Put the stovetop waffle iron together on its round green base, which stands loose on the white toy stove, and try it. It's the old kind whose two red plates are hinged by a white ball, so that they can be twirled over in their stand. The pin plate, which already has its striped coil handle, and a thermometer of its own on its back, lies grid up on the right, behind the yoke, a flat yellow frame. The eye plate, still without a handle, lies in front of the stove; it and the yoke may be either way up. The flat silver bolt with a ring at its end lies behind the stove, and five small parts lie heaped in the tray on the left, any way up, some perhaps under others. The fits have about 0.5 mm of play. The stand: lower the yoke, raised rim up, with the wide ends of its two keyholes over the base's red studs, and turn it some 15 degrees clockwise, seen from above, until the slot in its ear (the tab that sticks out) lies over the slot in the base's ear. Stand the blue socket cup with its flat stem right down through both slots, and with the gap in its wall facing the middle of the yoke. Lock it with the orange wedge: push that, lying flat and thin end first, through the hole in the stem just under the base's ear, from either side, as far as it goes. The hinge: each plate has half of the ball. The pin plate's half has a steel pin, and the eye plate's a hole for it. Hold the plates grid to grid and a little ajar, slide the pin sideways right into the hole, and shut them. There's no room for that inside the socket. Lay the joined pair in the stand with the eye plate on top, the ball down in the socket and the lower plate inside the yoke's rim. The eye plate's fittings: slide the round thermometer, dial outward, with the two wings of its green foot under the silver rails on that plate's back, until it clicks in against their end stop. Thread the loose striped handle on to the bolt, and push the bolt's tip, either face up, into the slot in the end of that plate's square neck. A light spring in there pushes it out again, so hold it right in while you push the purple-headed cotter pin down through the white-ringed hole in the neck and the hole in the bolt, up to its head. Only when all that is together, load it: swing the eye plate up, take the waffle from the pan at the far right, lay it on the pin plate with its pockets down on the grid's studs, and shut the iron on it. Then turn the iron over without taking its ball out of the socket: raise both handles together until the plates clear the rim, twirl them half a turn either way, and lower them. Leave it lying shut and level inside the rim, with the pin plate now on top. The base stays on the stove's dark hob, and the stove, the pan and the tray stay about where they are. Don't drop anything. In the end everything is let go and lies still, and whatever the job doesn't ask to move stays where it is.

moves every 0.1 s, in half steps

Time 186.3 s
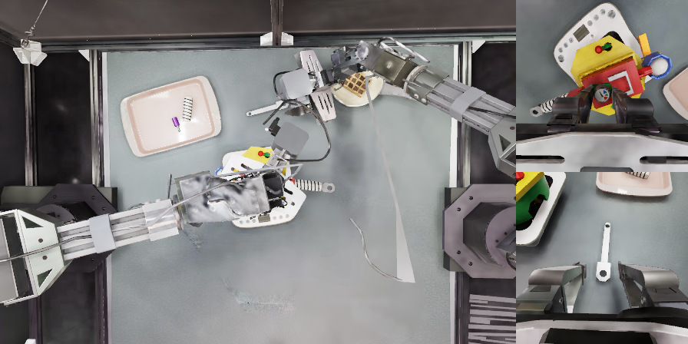C594 R501688283432570477535503406037 L493664240500600503412499548022

L493494501500486500490
L493494497500500500490
L493494497502514501490
L494492499503522499490
L495492497501528498490
